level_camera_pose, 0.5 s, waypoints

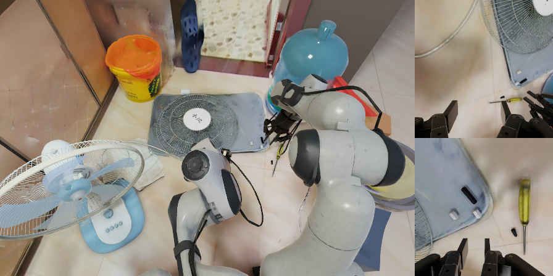R 279 984 580, -34 92 -21, 83 20 -52, 26. L 70 827 361, 28 89 36, 23 -43 87, 61. Camera 1080, 0 86 52, 100 0 0
R570746395466592479583520448026 L517707340528589536523457587061

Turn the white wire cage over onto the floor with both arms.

R558748402455588485576529441026 L506720385548584526524459588060
